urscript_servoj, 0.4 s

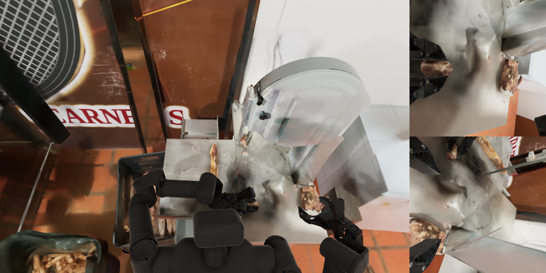R joints 33 -24 -78 -153 -17 72 79, 270 -434 674, 74 31 -60, 40 -92 2, 108. L joints 110 162 98 -120 91 50 32, 288 -218 557, 17 -73 -66, -97 -23 0, 29. Camera -96 40 1735, 55 -1 -83, 1 -100 1
servoj([0.5710, -0.4156, -1.3554, -2.6781, -0.2976, 1.2538, 1.3835]) # right
rq_move(0) # right
servoj([1.9194, 2.8261, 1.7079, -2.0907, 1.5840, 0.8737, 0.5618]) # left
rq_move(187) # left

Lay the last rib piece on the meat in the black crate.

servoj([1.9115, 2.7893, 1.7396, -2.1660, 1.7116, 0.8969, 0.6895]) # left
rq_move(255) # left
